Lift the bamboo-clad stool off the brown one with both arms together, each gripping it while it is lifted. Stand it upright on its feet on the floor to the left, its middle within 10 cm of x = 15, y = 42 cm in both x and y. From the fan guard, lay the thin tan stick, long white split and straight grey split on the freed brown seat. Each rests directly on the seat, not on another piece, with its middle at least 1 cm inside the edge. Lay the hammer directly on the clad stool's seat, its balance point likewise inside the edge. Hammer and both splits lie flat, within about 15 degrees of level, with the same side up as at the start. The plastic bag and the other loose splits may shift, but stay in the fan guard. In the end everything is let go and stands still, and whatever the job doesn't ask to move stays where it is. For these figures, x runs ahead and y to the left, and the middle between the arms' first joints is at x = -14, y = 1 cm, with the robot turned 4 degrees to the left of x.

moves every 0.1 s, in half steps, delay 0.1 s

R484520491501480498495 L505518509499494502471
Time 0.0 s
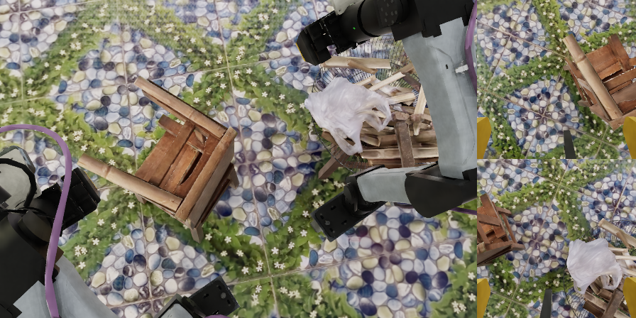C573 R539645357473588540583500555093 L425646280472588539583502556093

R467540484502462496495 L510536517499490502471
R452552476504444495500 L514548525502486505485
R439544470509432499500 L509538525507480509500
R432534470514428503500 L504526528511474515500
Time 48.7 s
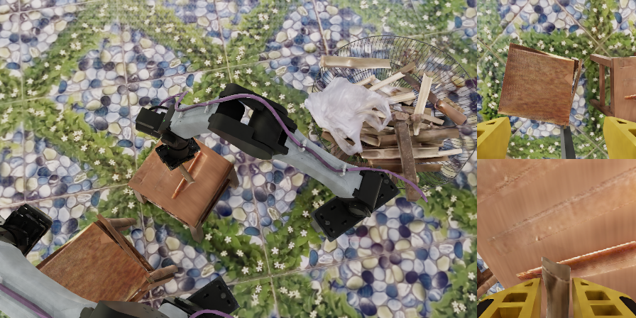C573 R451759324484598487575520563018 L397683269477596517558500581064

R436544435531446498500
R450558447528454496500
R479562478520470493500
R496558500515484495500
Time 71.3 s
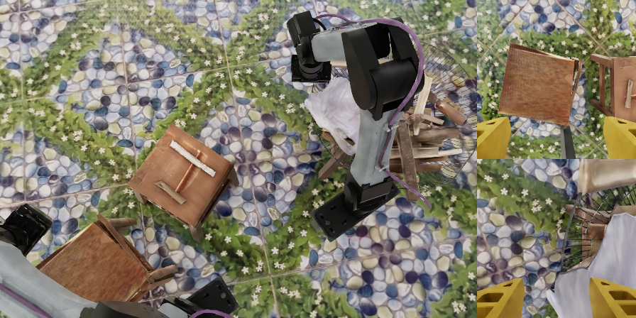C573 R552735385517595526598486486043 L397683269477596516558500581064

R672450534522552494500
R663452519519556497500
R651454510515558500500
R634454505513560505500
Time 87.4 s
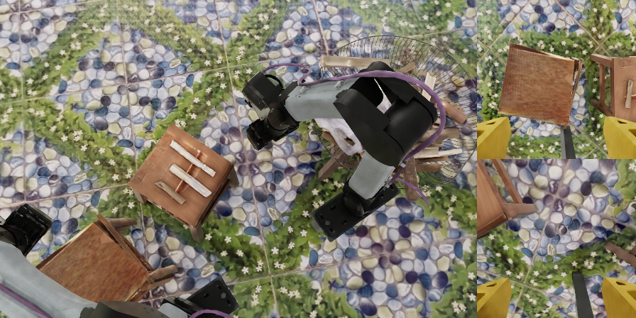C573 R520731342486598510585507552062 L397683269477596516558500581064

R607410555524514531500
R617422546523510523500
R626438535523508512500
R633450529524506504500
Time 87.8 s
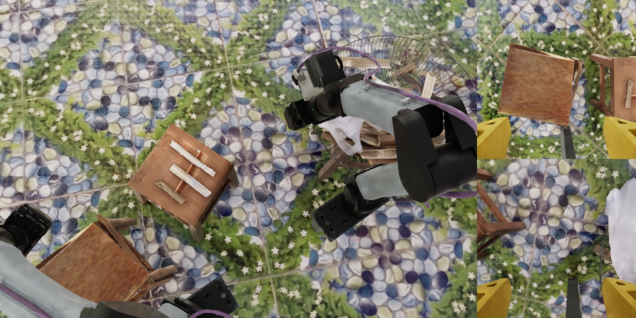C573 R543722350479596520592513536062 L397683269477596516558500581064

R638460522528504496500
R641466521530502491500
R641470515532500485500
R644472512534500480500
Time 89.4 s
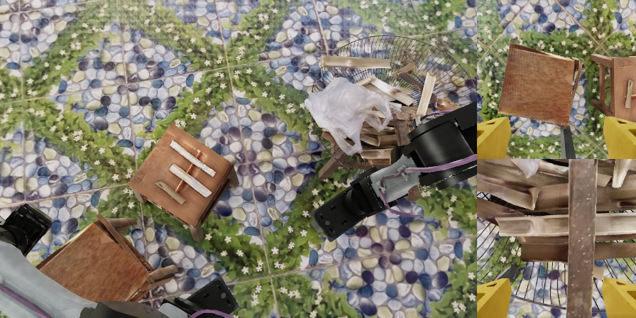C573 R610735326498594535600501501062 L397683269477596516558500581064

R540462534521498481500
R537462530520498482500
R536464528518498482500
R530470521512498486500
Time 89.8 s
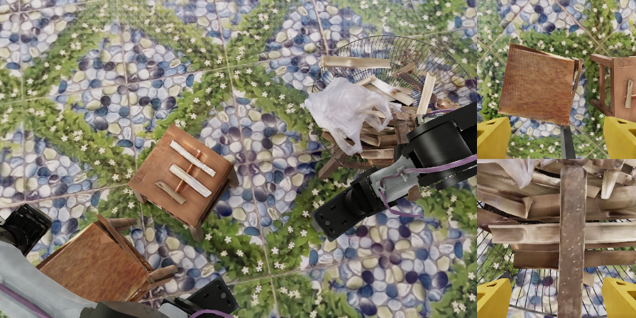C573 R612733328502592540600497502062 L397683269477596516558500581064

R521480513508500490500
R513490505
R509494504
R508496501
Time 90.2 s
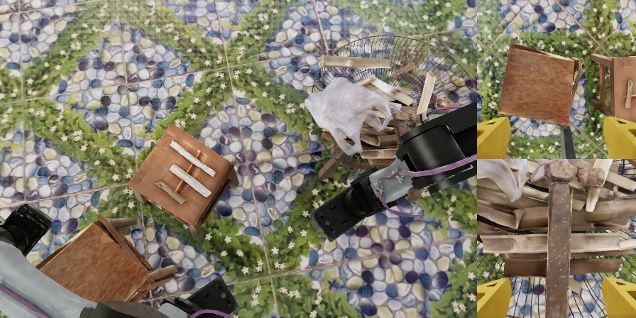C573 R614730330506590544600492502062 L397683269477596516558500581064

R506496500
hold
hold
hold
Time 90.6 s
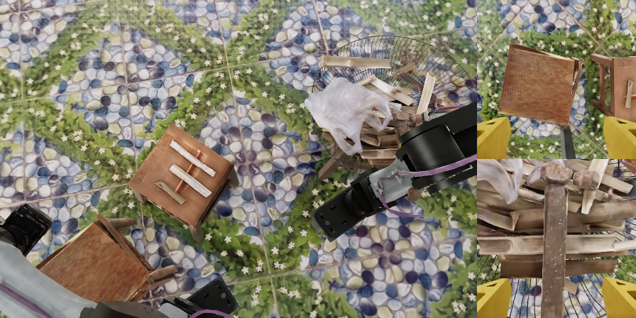C573 R615730331507589545600491502062 L397683269477596516558500581064

hold
R502536516499504497500
R505568535501506492500
R501598544501510492500
R496610542500514494500
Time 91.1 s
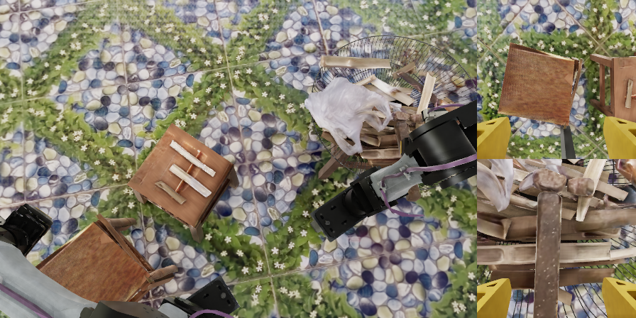C573 R616734334508588546599489503062 L397683269477596516558500581064

R514594538501516492500
R529578540502516490500
R530562536499510491500
R529550534499506493500
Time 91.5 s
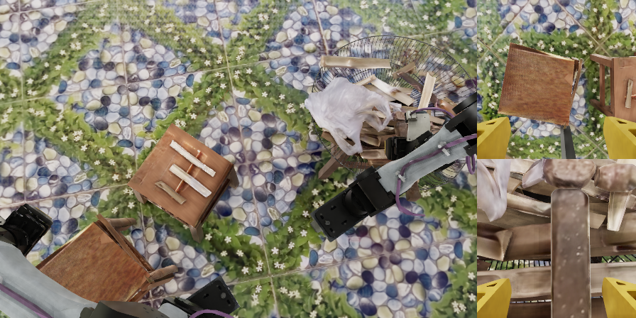C573 R615751341507589546600492500062 L397683269477596516558500581064

R521540522497504497500
R506538507493502501500
R493532495491502505500
R487526490491502505500
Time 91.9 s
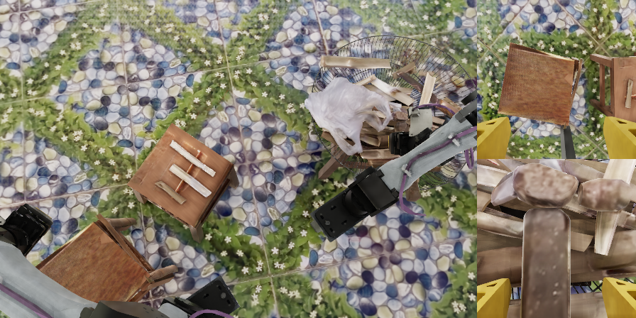C573 R619754345509588547599489500062 L397683269477596516558500581064

R483524489491502505500
R482524486491502505500
R482524486491502505500
R484522487491502505500
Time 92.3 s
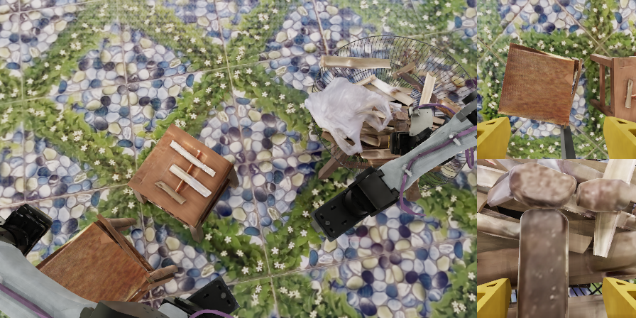C573 R619755345509588547599490500062 L397683269477596516558500581064

R487518490492502503500
R492510492495502502500
R496506494
R498502495
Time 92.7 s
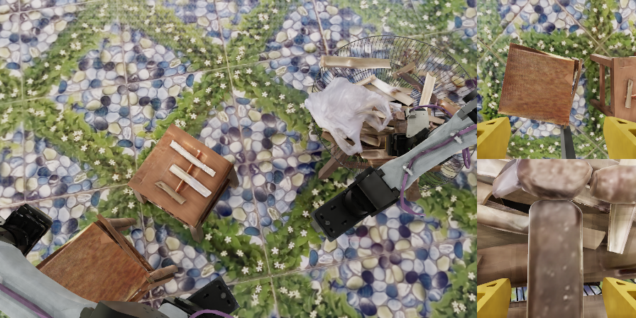C573 R618757344508589545600491500062 L397683269477596516558500581064

R497502497
R497502497
R497500497
R496500498
R496500498
hold
R496500498
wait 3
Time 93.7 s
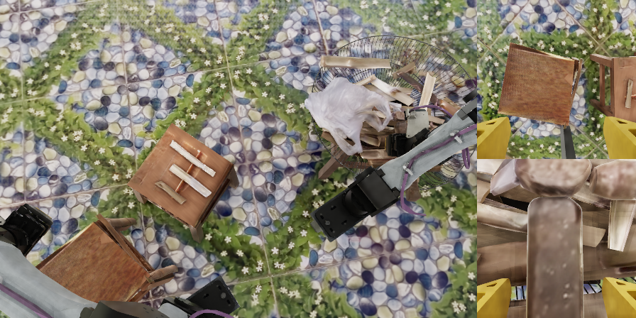C573 R618757344508589544600492499062 L397683269477596516558500581064

hold
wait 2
R500500500500500500460
R500500500500500500460
R500500500500500500460
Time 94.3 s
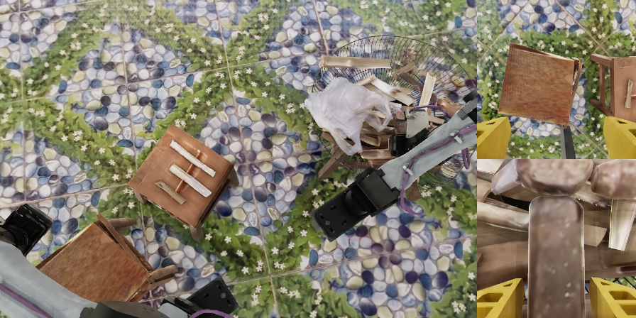C573 R617757344508589544600492499039 L397683269477596516558500581064

R500500500500500500467
R500500500500500500467
R500500500500500500467
R504476502501500498490
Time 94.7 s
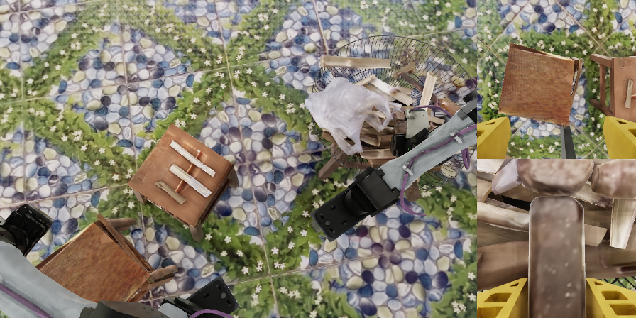C573 R617757344508589544600492499035 L397683269477596516558500581064

R507452505502500496490
R505410509504502500490
R510374517511502500490
R502364533524506514490
R481372542535506532490
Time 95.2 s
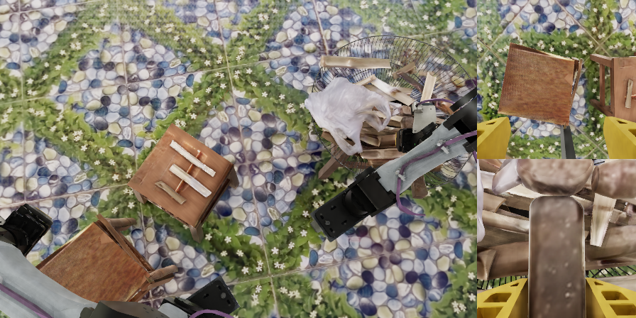C573 R618745344510588546599490498035 L397683269477596516558500581064

R453388552543502548490
R444386563550500553490
R421378576555488546490
R404370586560476538490
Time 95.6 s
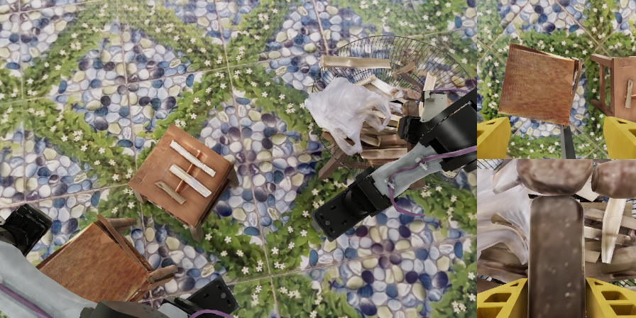C573 R612732349495581558599509495035 L397683269477596516558500581064

R387384581553458519490
R369406565543446505490
R370434544529442492490
R379450530522440483490
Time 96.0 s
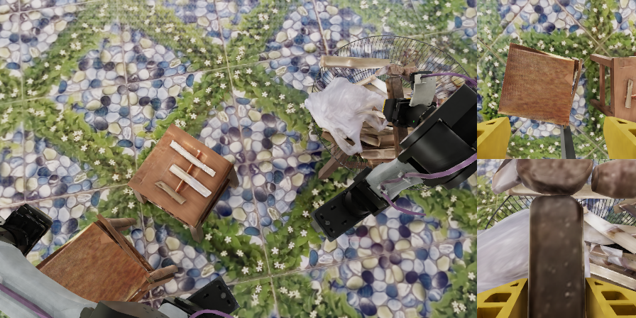C573 R596720359478569569597516516035 L397683269477596516558500581064

R395458524520442473490
R405464520518442466490
R412472514517444459490
R417478511516444457490
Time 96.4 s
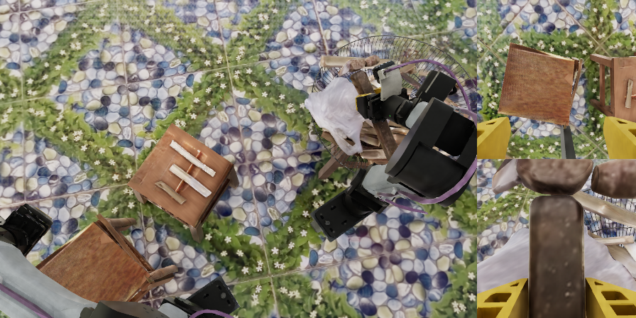C573 R577717362464569563589505545035 L397683269477596516558500581064

R421484509514446456490
R424486506512448455490
R427488505513448453490
R429488505515448454490
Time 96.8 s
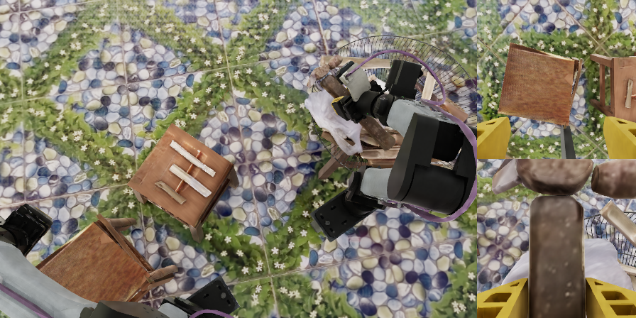C573 R561718361459575552570490570035 L397683269477596516558500581064

R428486507515448454490
R426484511516448457490
R422482511517448459490
R419480514517448464490
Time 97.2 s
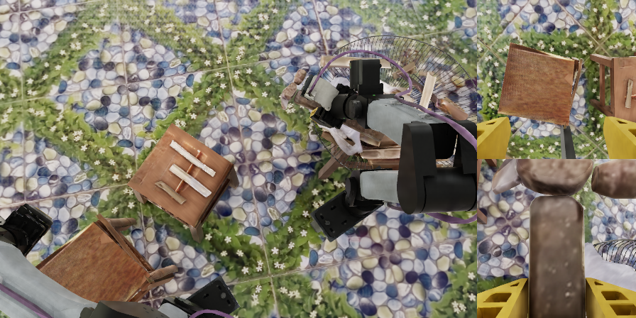C573 R547721356461584538542479588035 L397683269477596516558500581064

R405488500510446471490
R397494483505444478490
R387500460497448490490
R381504442491454501490
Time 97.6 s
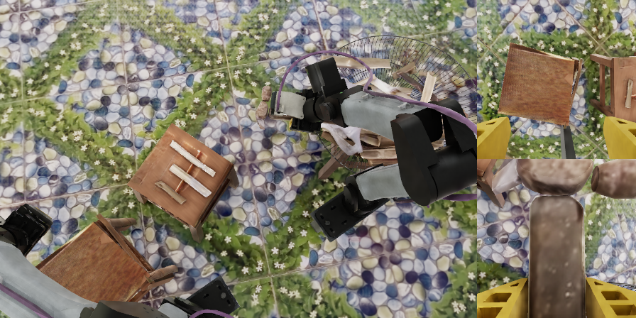C573 R531724350463590524509478597035 L397683269477596516558500581064

R377506430483466510490
R373506424476478516490
R363502422475486520490
R351498426475490524490
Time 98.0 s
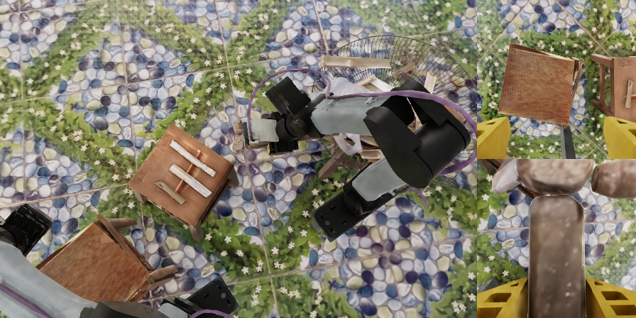C573 R516730333464593503486491599035 L397683269477596516558500581064

R339494428477494523490
R332494429476496522490
R328494425477496519490
R329494421478498517490
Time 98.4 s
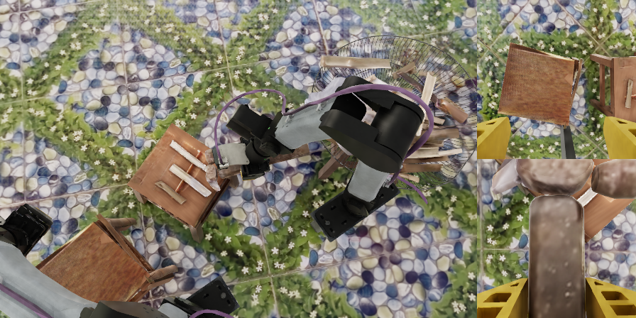C573 R497736318464593488477504597035 L397683269477596516558500581064

R332496414481496516490
R339498408481496514490
R343500403482496512490
R345500398484494513490
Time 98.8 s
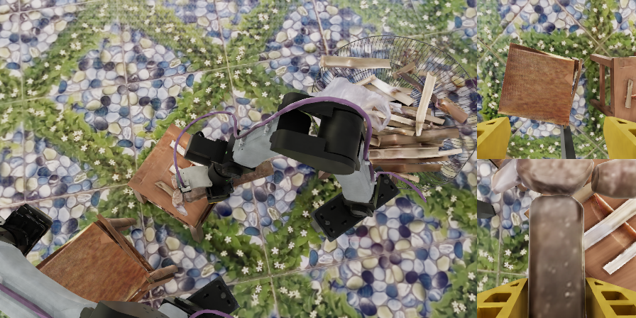C573 R473741301466591478471512595035 L397683269477596516558500581064

R349498393487494512490
R355500389488492513490
R366500384493492512490
R374504386497492512490
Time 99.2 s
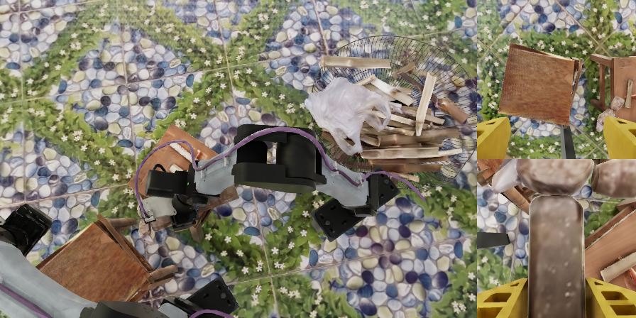C573 R454745285464589473465514593035 L397683269477596516558500581064

R379506385502494512490
R378508387507494514490
R380510388510494517490
R382510387512494518490
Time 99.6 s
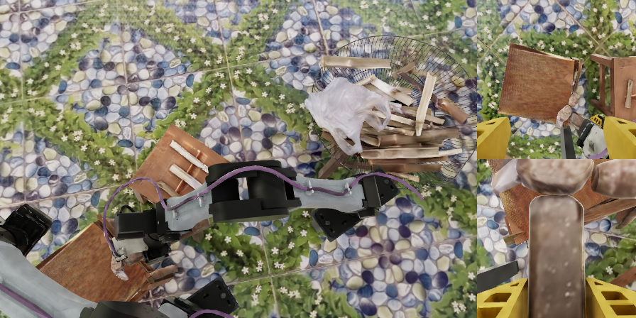C573 R437750265462588471458512590035 L397683269477596516558500581064

R392514395514494519490
R399516404514496519490
R417526427512498518490
R430532445511500515490
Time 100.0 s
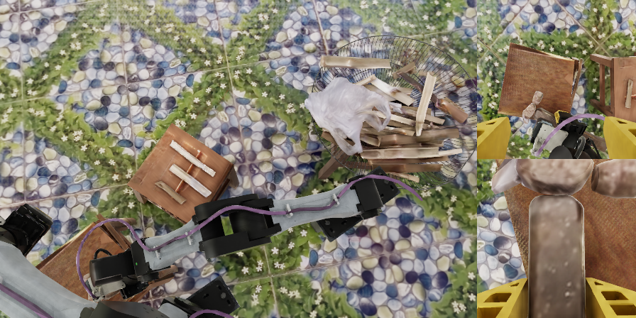C573 R422757245458586472451504587035 L397683269477596516558500581064

R452534474508502512490
R466532494507504509490
R474506505505504509490
R475498507503504508490
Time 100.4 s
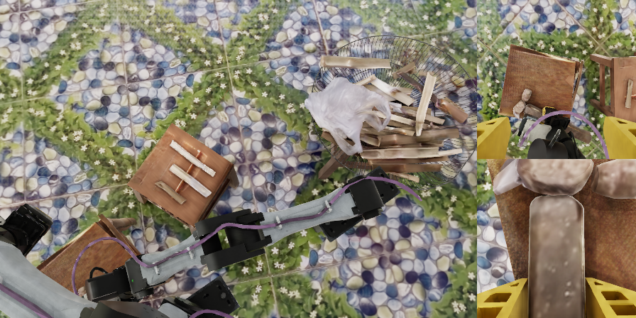C573 R417766239455586474450500586035 L397683269477596516558500581064

R482496508504504506490
R484496508504504506490
R484496508502504505490
R484496508502504505490
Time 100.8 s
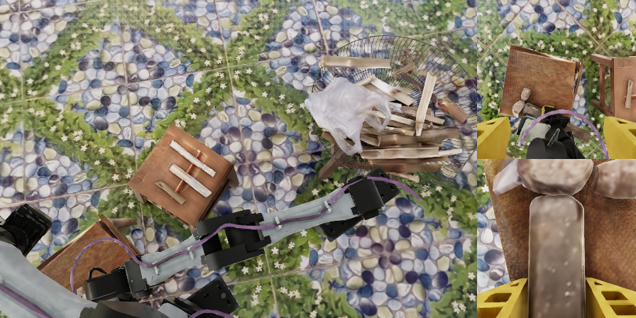C573 R416766239455586475450499586034 L397683269477596516558500581064

R484496507502502505490
R490496504
R493496501
R495496502
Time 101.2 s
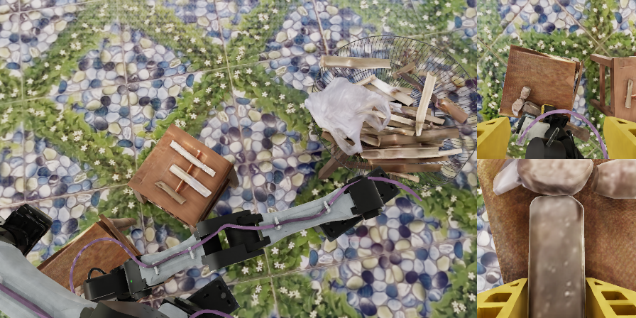C573 R415766239454585476451498587034 L397683269477596516558500581064

R496496500
R496496500
R496496498
R496496498
R496496498
R496496498
R496496498
R496496498
R496496500
R496496500499500502533
R496496498499500502533
R491482496498500506528
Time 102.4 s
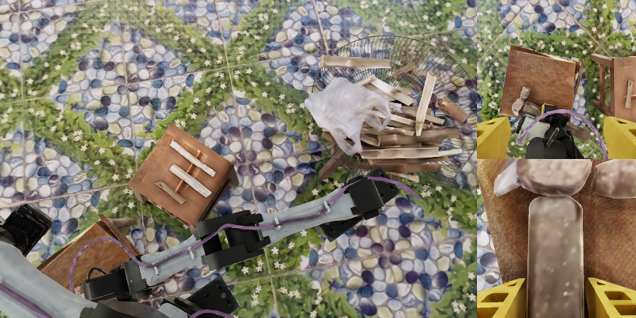C573 R415765240453585476451497587051 L397683269477596516558500581064

R489468495498500506500
R501446503
R511424511
R529410523499498497500
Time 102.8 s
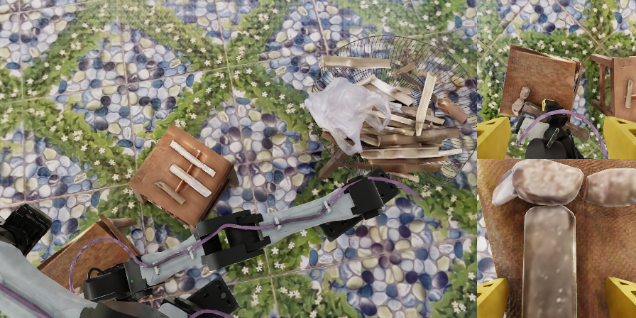C573 R415765240452584476451496587066 L397683269477596516558500581064

R527390528497500501500
R523366533496500505500
R520354536495500507500
R512386524495498507500
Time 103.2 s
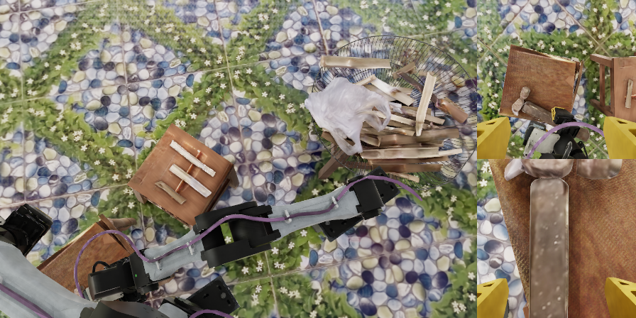C573 R422755245455586478451496587066 L397683269477596516558500581064

R505422513496498505500
R506460502
R516484502
R519486501498498495500
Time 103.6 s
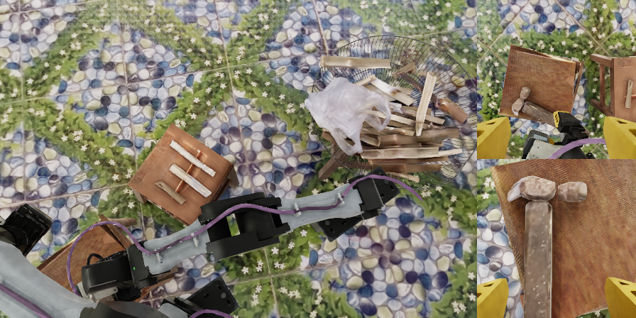C573 R420744247450584478452495587066 L397683269477596516558500581064

R519486501498498495500
R513482501
R503472497
R499472497
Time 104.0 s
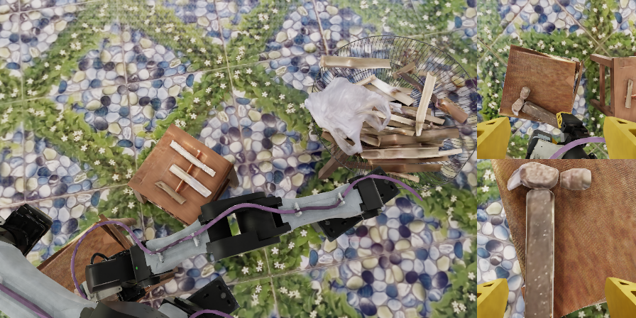C573 R422745247452585478451495587066 L397683269477596516558500581064

R503486497
R506504500
R510516502499500493500
R509518504500500494500
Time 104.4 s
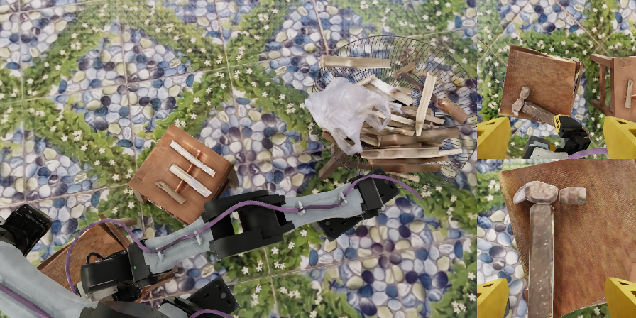C573 R421741247451584476451496587066 L397683269477596516558500581064

R506516502
R504514502
R503512499
R503512499
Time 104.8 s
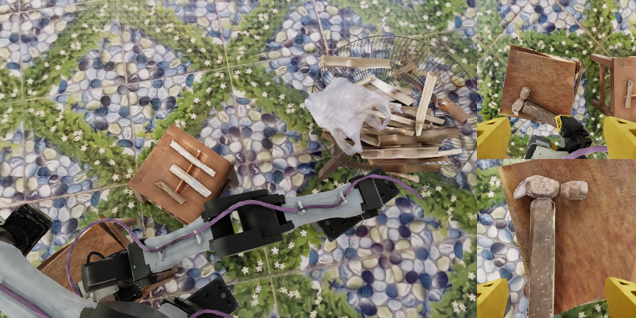C573 R422741247452584476451496587066 L397683269477596516558500581064

R503512499
R503512499
R502512501
R502510501
R503510499
R502510501
R502510501
R502510501
R502510501
R502510501
R500508500
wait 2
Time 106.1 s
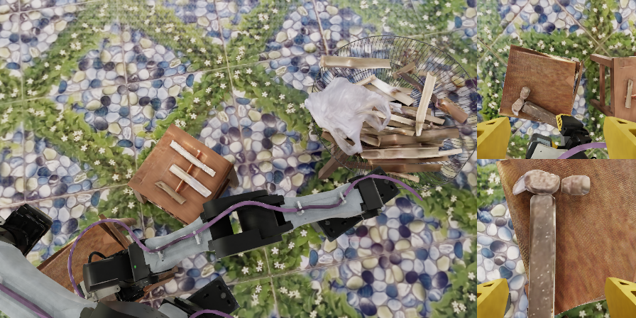C573 R423743247453585477451497587066 L397683269477596516558500581064

done
